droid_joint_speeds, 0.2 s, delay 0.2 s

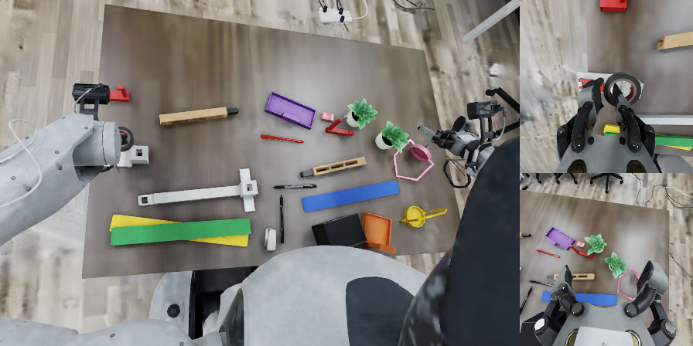R joints -93 -51 129 -113 -33 -21 67, 434 -469 267, 82 16 -56, 19 -98 0, 121. L joints 22 -17 -4 -106 0 36 -39, 425 372 98, 39 6 -92, 7 -100 -3, 14. Camera 141 208 875, 24 -26 -94, -6 -96 26

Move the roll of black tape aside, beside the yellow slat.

[0.00, 0.00, 0.00, 0.00, 0.00, 0.00, 0.00, 0.00, 0.11, 0.34, 0.10, -0.19, 0.12, -0.37, 0.14, 1.00]
